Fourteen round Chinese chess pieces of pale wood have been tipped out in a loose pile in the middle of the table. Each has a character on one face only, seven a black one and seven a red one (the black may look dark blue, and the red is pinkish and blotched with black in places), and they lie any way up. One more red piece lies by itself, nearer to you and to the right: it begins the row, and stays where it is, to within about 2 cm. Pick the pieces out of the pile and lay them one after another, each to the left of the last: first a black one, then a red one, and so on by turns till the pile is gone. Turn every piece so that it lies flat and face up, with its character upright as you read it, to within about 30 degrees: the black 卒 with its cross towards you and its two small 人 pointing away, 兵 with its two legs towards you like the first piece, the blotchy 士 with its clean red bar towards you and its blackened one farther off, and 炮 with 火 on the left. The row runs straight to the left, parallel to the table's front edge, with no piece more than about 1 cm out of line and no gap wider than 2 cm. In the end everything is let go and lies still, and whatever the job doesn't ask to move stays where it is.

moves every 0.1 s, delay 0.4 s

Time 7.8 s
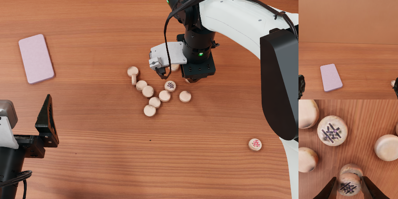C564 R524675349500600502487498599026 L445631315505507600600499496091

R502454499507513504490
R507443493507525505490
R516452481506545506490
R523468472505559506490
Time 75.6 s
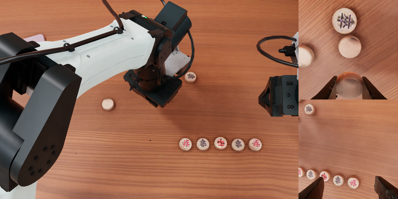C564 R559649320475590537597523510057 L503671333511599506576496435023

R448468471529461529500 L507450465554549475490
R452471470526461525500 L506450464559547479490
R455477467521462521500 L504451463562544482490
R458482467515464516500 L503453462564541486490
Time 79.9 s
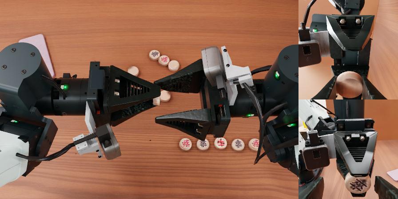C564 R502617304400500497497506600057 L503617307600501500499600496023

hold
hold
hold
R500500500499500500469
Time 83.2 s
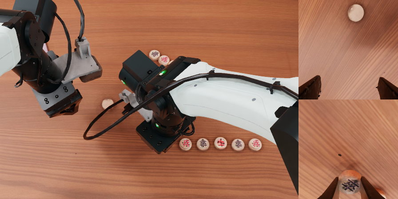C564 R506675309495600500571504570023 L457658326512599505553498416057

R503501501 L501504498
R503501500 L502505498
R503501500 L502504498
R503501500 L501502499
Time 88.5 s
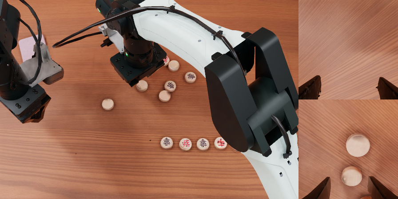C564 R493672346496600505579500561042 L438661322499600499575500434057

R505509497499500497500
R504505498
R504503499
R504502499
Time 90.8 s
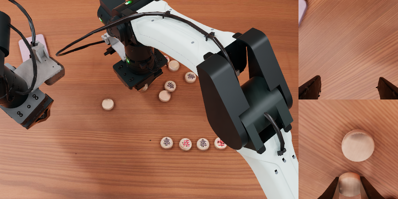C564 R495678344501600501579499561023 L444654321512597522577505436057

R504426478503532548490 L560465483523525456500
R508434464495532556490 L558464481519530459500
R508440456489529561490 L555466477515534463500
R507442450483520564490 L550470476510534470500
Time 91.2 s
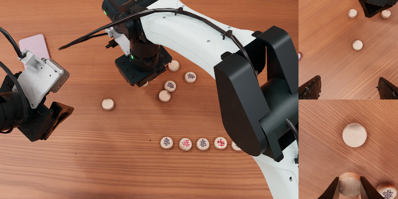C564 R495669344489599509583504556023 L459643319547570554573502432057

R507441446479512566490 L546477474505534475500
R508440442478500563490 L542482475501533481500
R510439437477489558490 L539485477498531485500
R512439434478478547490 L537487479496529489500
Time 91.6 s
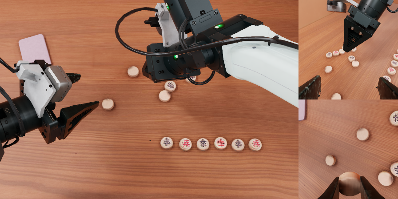C564 R499650338443577529581549531023 L474630318581528552553506415057

R514440431479471538490 L535489481494527493500
R512450440483473525490 L529492486492522496500
R511465448483476514490 L524490491495517498500
R507480464487483506490 L515490498496510499500
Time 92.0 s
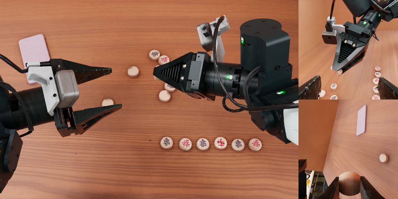C564 R504633326409528530536590524023 L487620313597505525524519405057

R505487477493489503490 L509493501497506499500
R503492485496493501490 L506496503497503499500
R503493490499496501490 L505498504496503500500
R503493492500497501490 L505499503496502500500
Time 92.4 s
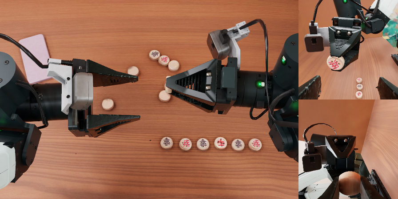C564 R507619313401504510506598519023 L495618307600501505505517402057

R503493493 L505498504497502500500
R502494494 L504497503
R501497496 L502498503
L501499502
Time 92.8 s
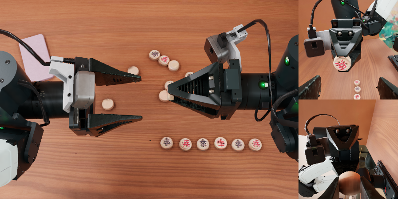C564 R507618309400503502503599513023 L496617307600500502502516401057

hold
hold
hold
hold
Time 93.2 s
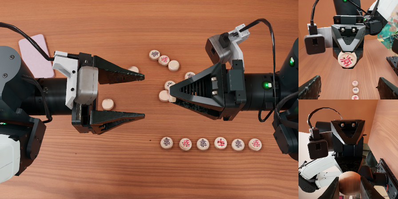C564 R508616307400502500502599513023 L497617307600500500500514401057

R500500501523500501490 L502500500491500500500
R500499501546500501490 L504500501481500500500
R500500501563499501490 L507500502461500499500
R500501501573499501490 L509499502446500498500
R500500501578499501490 L509500504433499498500
R500499500581499502490 L509501505425498499500
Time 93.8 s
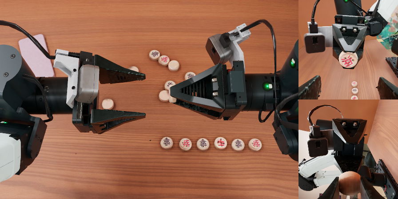C564 R508616307400501500501597523023 L497617307600500499499510401057

R500499500582499502490 L509500506422498499500
R500500500582499502490 L510499506421498499500
R500501500559500501490 L510500505428497499500
R500501501537500500490 L510500505436497499500
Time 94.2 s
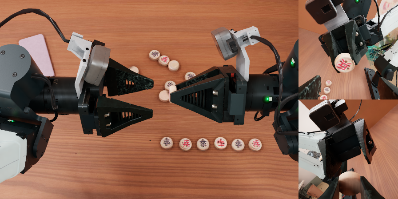C564 R508616307400502500501563578023 L500617307600500497497461408057

R499501501519500500490 L513500505456497499500
R499501501510500500490 L515500506474497500500
R499500502506500500490 L511499506487497500500
R499500502503500500490 L505499507494496500500
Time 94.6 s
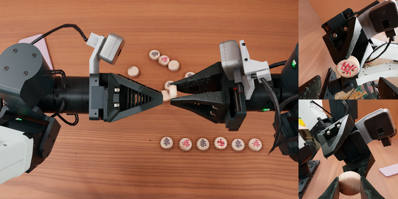C564 R508616307400501500500503600023 L504616307600500496498413451057

R499501501 L501500506497496500500
L500501505499497500500
L500501504
L500501503
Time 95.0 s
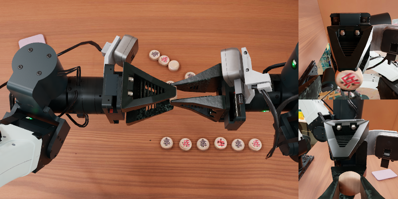C564 R508616307400501500500487599023 L508616307600499497499401485057

L500500502
L500500502
L500500501
hold
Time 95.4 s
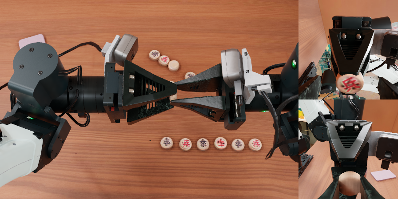C564 R508616307400501500500486599023 L508616307600499498499401487057

hold
L500500500500500500470
L500500500500500500470
L500500500500500500460
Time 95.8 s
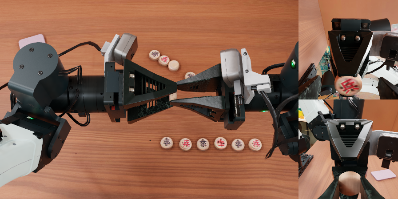C564 R508617307400501500500486599023 L508616308600499500499401487057

L500500500500500500472
L500500499500500500478
L500500499500501500478
R500499501500500500536 L499500499500500500478
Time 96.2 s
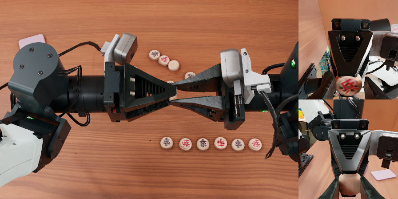C564 R508617307400501500500486599023 L508616308600499500499401487028

R500499500500500500536
R511499501499501499526 L487501499
R522499501498502499500 L475501499500498501490
R532500503496508498500 L469516499499493507490
R534502502493512496500 L470531496499489512490
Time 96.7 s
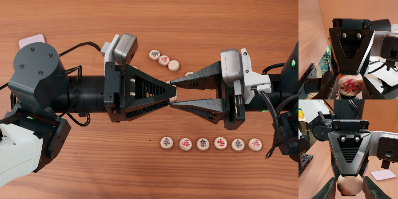C564 R508616307400501500500486599044 L509617308600500500500401487023

R535512506487519491500 L481544495507487523490
R536518512487524486500 L489553500512486533490
R537524523486530477500 L494558508520492549490
R539532529482534469500 L497556516526500561490
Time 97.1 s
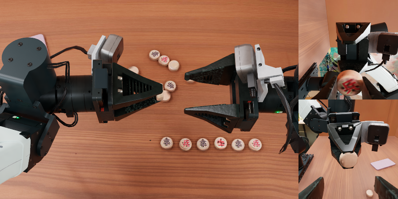C564 R515619309400505507507502600057 L502620310600506505506400497023

R541538532477535460500 L496556522528512567490
R545543533472535455500 L491561524525519570490
R549547535470532450500 L487563523521527569490
R552552532466529447500 L485561521517533566490
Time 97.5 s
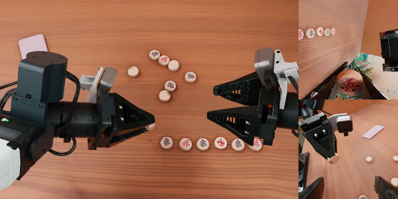C564 R525627309405521524530531590057 L499638305592537512536407509023

R555553530467524445500 L484553519513530552490
R558550530469519445500 L485545516510526540490
R551540525478512455500 L485530510506516525490
R542529521487507465500 L489521505502509514490
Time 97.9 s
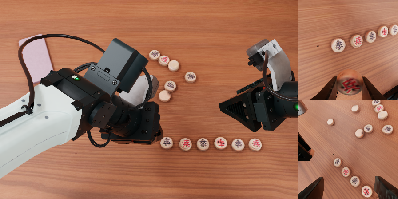C564 R537642317439573530573537557057 L502659307542591505589460476023

R528512513495504479500 L492514502499504507490
R515502509500502488500 L496512500497502504490
R508498504501501494500 L499510499497501502490
R504498502501500496500 L499509498
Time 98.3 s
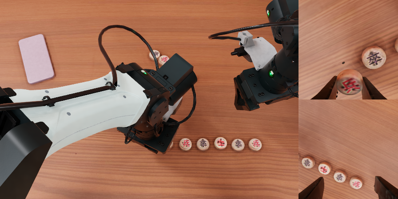C564 R551659324485599502593513534057 L500673309506600506587498452023

R502498502 L499506498
R501498502 L500504499
R500498502 L500504498
L500504498
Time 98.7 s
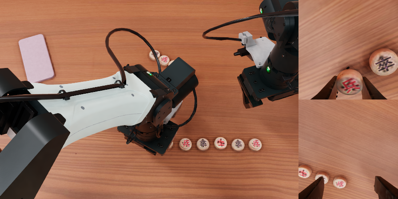C564 R556661326497600499595503531057 L499676309502600504586501449023

L500504498
L499504498
L500503499
L500502499
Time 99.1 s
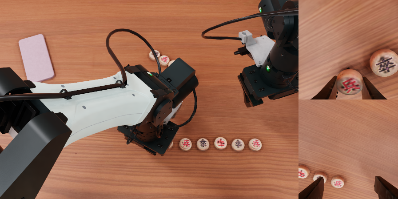C564 R556660326499600500595501532057 L499677309502600504586501449023

hold
hold
hold
L499501499
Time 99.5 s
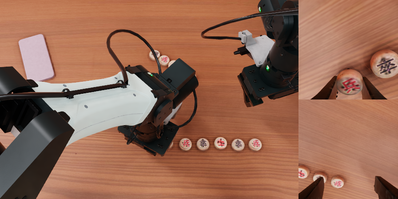C564 R556660326499600500595501532057 L499677309501600504586501449023

L499502499
L499502499499500500514
L498502498499500500510
L498502498499500500508
L498501498
L501490501502500498500
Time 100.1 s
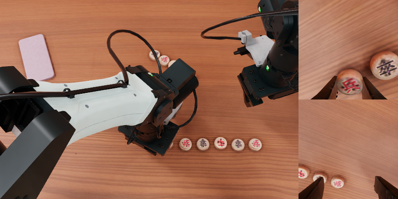C564 R556660326499600499595501532057 L499678309501600504586501449023

L503478504505500495500
L494462514505499495500
L483447523505497496500
L466450545505494496508
L454459564507492496508
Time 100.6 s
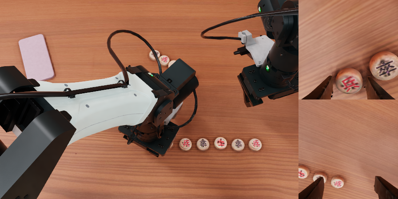C564 R556660326499600499595501532057 L499678309502600504586500449033

L447481565506492498507
L448498559504495500500
L466519534501498501500
L484528516
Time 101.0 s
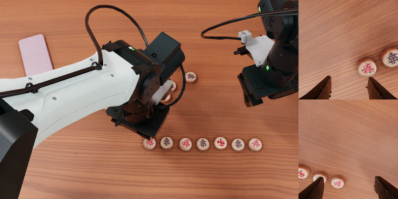C564 R556660326499600499595501532057 L492666318504600506589499454038

L495518503
L495512493497501501500
L495507493
L496505495
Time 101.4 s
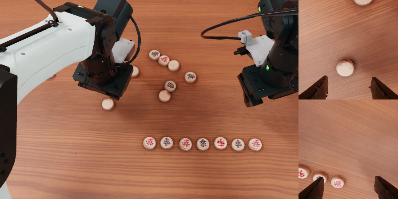C564 R556660326499600499595501532057 L478666336504599511593500462043

L496505494
L496505494
L497505495
L498503497
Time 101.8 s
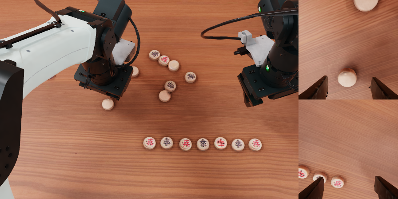C564 R556660326499600499595501532057 L478669337505599512592500461043

L499501499
hold
hold
hold
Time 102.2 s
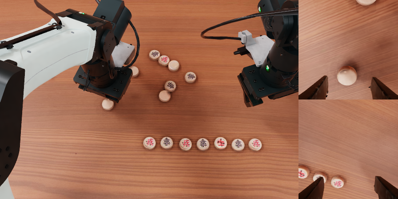C564 R556660326499600499595501532057 L477670336504599510592500461043

L497506499499499502500
L494512497497499504500
L494516496496499505500
L494517495495499505500
L495514495496499504500
L496512495496499503500
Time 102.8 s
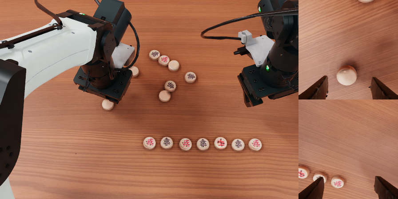C564 R556660326499600499595501532057 L477671335504600509592500461043

L497508497498499502500
L497506498498499502500
L498503499
L498501500
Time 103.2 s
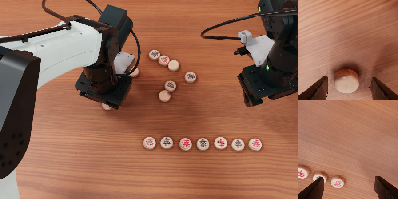C564 R556660326499600499595501532057 L476677333501600503592500461043

hold
hold
hold
hold
